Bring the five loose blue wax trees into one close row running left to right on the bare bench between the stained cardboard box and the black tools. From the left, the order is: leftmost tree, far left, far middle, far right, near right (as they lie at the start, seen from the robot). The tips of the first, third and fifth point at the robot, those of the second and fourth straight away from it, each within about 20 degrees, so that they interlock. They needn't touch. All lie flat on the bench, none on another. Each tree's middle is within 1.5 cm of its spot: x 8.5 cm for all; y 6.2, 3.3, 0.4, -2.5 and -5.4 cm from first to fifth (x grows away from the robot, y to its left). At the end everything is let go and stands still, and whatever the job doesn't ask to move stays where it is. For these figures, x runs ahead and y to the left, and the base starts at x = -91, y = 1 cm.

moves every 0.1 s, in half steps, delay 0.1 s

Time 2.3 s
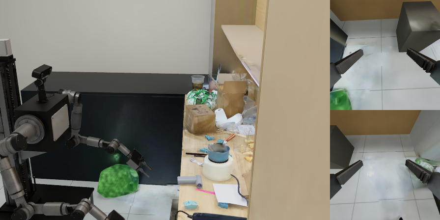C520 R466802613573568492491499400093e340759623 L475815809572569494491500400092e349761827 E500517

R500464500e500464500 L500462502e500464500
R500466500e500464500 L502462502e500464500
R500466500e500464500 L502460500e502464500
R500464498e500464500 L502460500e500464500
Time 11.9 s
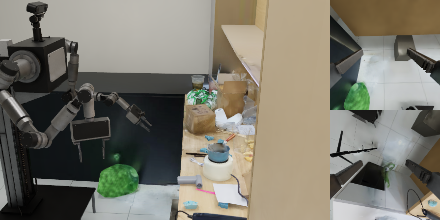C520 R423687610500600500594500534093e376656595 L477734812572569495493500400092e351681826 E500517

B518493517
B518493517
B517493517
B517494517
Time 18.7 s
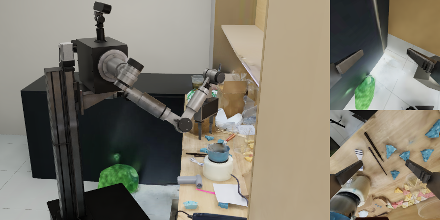C520 R553687675500600500560500580093e521656637 L487734873563569536549500413092e374681816 E500517

B518495517
B518494517
B518494517
B518494517
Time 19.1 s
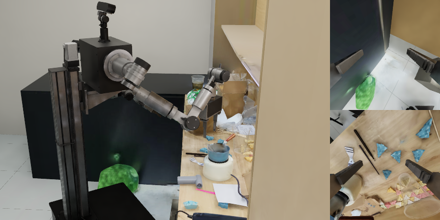C520 R559687681500600500557500582093e529656642 L487734877562569538552500415092e375681816 E500517

B518494517
B513496512
B509498507
hold
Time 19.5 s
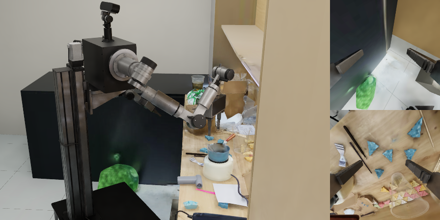C520 R564687686500600500555500583093e535656646 L486734880560569539554500416092e376681816 E500517

hold
hold
hold
hold
E303610
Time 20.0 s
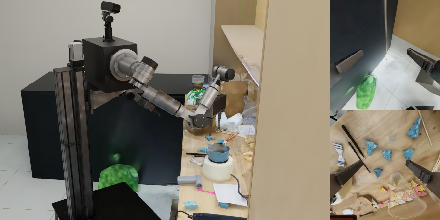C520 R565687688500600500555500584093e536656647 L486734881560569540555500416092e377681816 E500517

E302610
E345567
E415517
E476501
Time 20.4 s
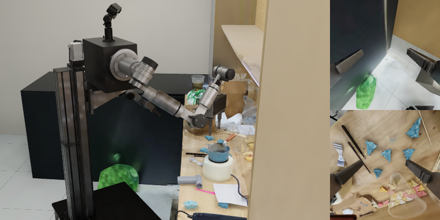C520 R565687688500600500555500584093e536656647 L486734881560569540555500416092e377681816 E465539

hold
hold
R500506502500500502460
R500512502500500502460
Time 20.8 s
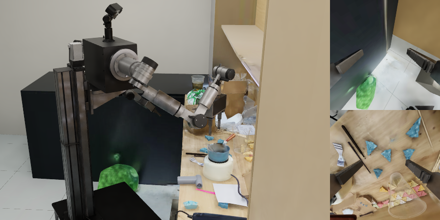C520 R565687688500600500555500584088e536656647 L486734881560569540555500416092e377681816 E461539

R501526506500500500468
R501538510500498500481
R501538508500498500494
R501532504
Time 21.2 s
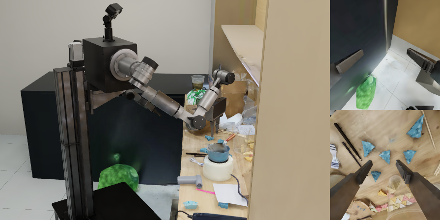C520 R565692689500600500554500584051e534658646 L486734881560569540555500416092e377681816 E461539

R498536500
R498542500e487510480
R500532500e492506483
R502518498
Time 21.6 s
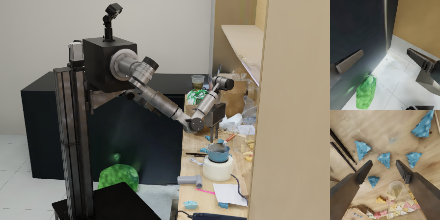C520 R565699690500600500554500584051e531661644 L486734881560569540555500416092e377681816 E461539

R500506500
hold
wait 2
R500508498
R499518496
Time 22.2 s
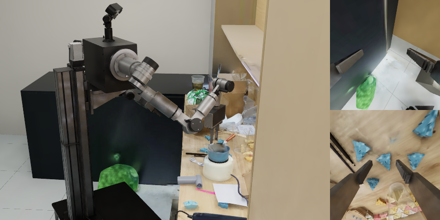C520 R565702690500600500554500584051e530662643 L486734881560569540555500416092e377681816 E461539

R499528496
R500536498
R500530498
R500520498
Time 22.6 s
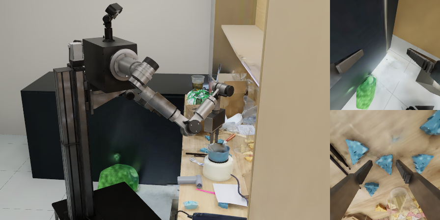C520 R565708689500600500554500584051e528663641 L486734881560569540555500416092e377681816 E461539

R500510500500502500479
R498504500500502500479
R500500500500500500488
R500500500500500500493
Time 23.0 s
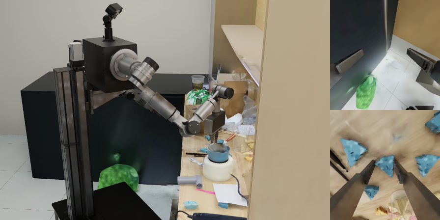C520 R565710689500600500554500584038e527664641 L486734881560569540555500416092e377681816 E461539

R500500500500500500493
R500500500500500500493
R500488500
R500478500
R500458502500512500490
R501440504500526500490
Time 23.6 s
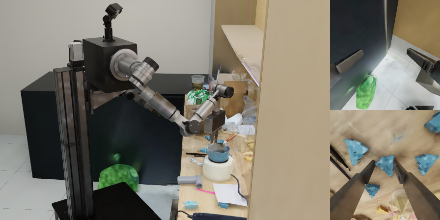C520 R565707689499600500556501583038e528663642 L486734881560569540555500416092e377681816 E461539

R501454510502556500490
R500474516502580500490
R498490518500594500490
R498498518500602500490
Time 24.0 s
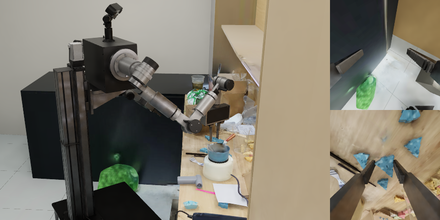C520 R565699691500600500588500547038e529663649 L486734881560569540555500416092e377681816 E461539

R496500519500602502490
R496498519500602502490
R498498518500604500490
R498500518500604500490
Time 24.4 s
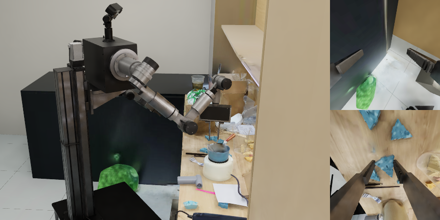C520 R565699694500600500596500471038e524665660 L486734881560569540555500416092e377681816 E461539

R496500519500604500490
R498500518500602500490
R499500520500602502490
R499498520500602502490
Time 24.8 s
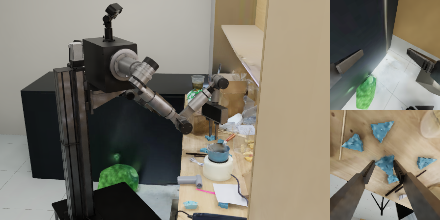C520 R565699697500600500554500416038e520666670 L486734881560569540555500416092e377681816 E461539

R499498520500602500490
R498498518500600500490
R498502514500580500490
R498506512500558500490
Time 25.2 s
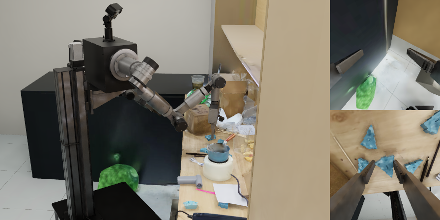C520 R564699701500600500473500404038e514664682 L486734881560569540555500416092e377681816 E461539

R499514506500532500490
R499520504500510500490
R498516502
R500508500
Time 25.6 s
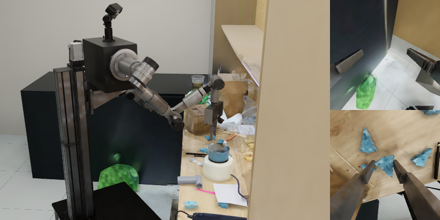C520 R565702702500600500453500412038e511664685 L486734881560569540555500416092e377681816 E461539

hold
hold
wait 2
R498504500
R496508501
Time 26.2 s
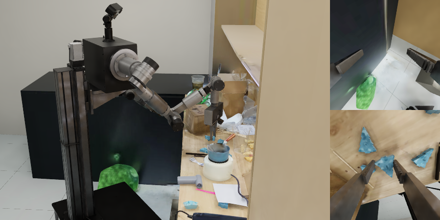C520 R565703702500600500453500412038e511664685 L486734881560569540555500416092e377681816 E461539

R496516501
R498522500
R498520500
R498518500
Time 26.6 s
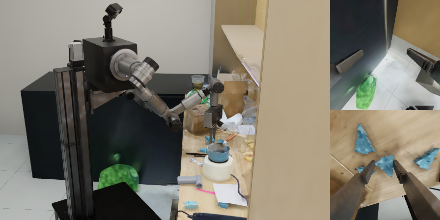C520 R564707702500600500453500412038e509665684 L486734881560569540555500416092e377681816 E461539

R500516500
R500512500
R500506500502500500514
R500504500502500500513
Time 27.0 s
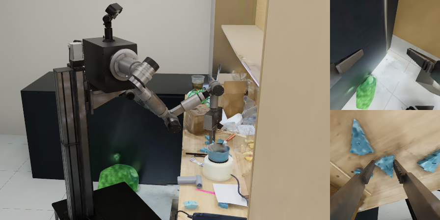C520 R564710702500600500453500412040e507666684 L486734881560569540555500416092e377681816 E461539

R500502500500500500508
hold
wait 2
R500490500
R500480500
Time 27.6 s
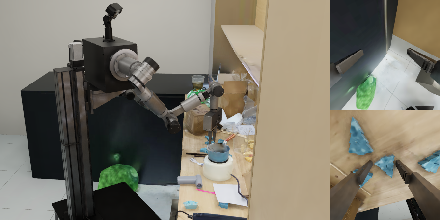C520 R564710702500600501453501412050e507666684 L486734881560569540555500416092e377681816 E461539

R500456502498502500500
R501436504498506500500
R501450520500528500500
R501472534502548498500
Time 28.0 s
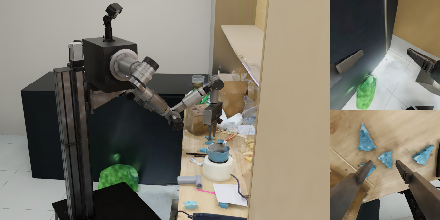C520 R563702703499600500452500413050e510664686 L486734881560569540555500416092e377681816 E461539

R499486551500566498500
R498496561500582500500
R497502553500568500500
R497504541500550500500
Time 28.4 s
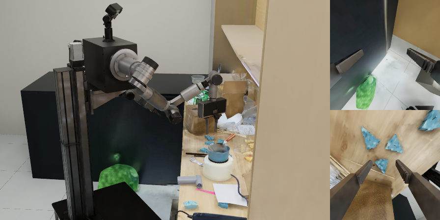C520 R563699713500600500412500452050e508657697 L486734881560569540555500416092e377681816 E461539

R499512522500528500500
R499518508500508500500
R500514502
R500510500
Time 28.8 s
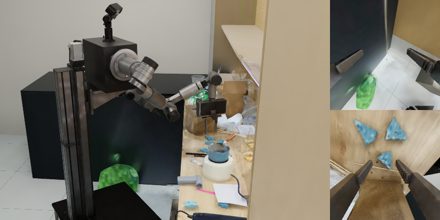C520 R563701718501600500405501468050e505655700 L486734881560569540555500416092e377681816 E461539

R500504500
hold
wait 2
R500508500
R500516498502500500500
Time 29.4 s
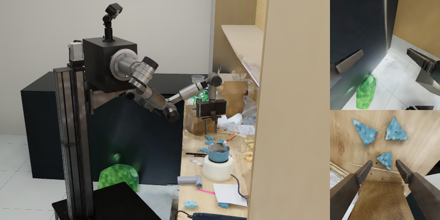C520 R563703718501600500405500468050e505656700 L486734881560569540555500416092e377681816 E461539

R500526498
R500532500
R500526500
R498518498
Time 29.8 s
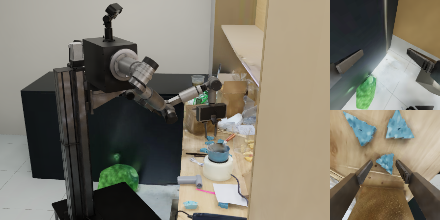C520 R563708718501600501405501468050e503658699 L486734881560569540555500416092e377681816 E461539

R500508500500502500480
R500504500500502500480
R500502500500500500489
R500500500500500500493
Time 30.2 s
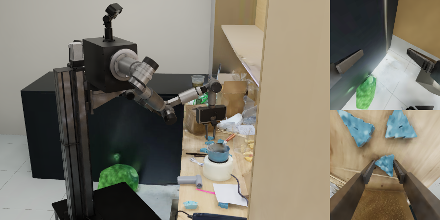C520 R563710718501600501405501469038e502658698 L486734881560569540555500416092e377681816 E461539

R500500500500500500493
R500500500500500500493
R500488500
R500478500
R500458500500496502490
R502440500500494502490
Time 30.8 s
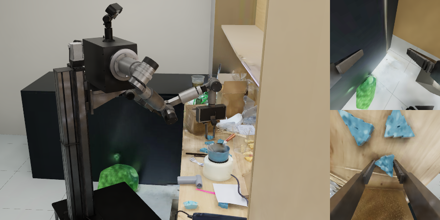C520 R563707718499600501405500468038e503658698 L486734881560569540555500416092e377681816 E461539

R504454499500474500490
R506474499500452498490
R506490499500432500490
R508498499500418500490
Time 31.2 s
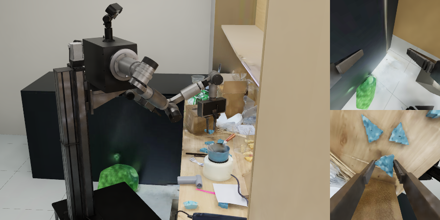C520 R564699718500600501417500444038e508656698 L486734881560569540555500416092e377681816 E461539

R508502497500432500490
R506504497500448500490
R502512500500472500490
R502520498500492500490
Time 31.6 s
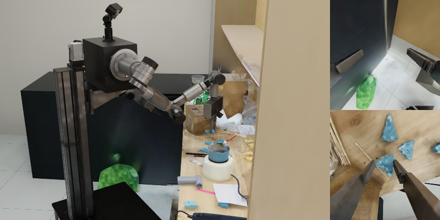C520 R565700717500600501450501413038e512657694 L486734881560569540555500416092e377681816 E461539

R500516500
R500510500
hold
hold
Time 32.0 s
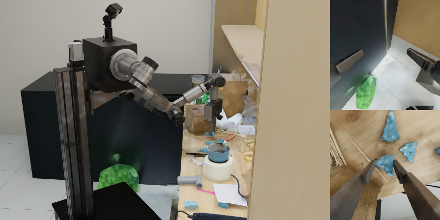C520 R566703717500600501452500412038e511659693 L486734881560569540555500416092e377681816 E461539

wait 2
R498502500
R498506498
R500516498
R500522498
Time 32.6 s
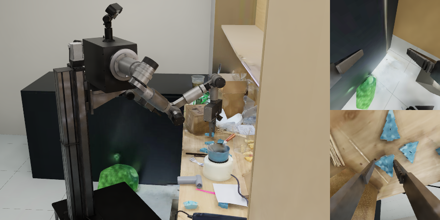C520 R565704717500600501452500412038e510659693 L486734881560569540555500416092e377681816 E461539

R498520498
R500518500
R500516500
R500512500
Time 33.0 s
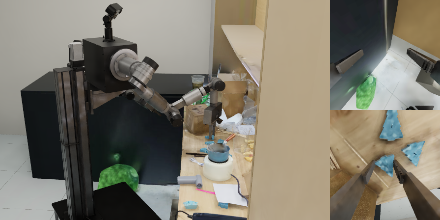C520 R565708717500600501452500412038e509661692 L486734881560569540555500416092e377681816 E461539

R500508500500500498514
R500504500500500498513
R498502500500500500508
hold
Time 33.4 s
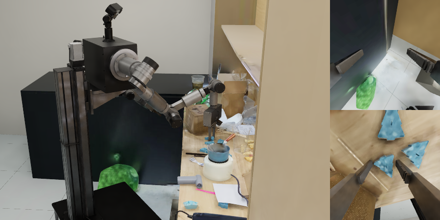C520 R565710717500600500452500412050e508661691 L486734881560569540555500416092e377681816 E461539

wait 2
R500488500
R500478500
R502456498498502500512
R504436497498506500512
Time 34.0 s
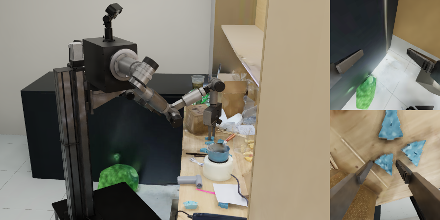C520 R565709717500600501452500412050e509661691 L486734881560569540555500416092e377681816 E461539

R515450492497532494506
R522472485495556491500
R529488476491580491500
R538496471486600490500
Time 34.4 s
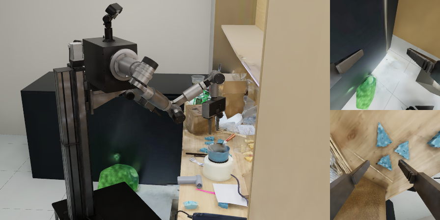C520 R568699714503600496427500432062e512656695 L486734881560569540555500416092e377681816 E461539

R540498468483604492500
R538498471483604496500
R531500476488582498500
R524502481490560499500
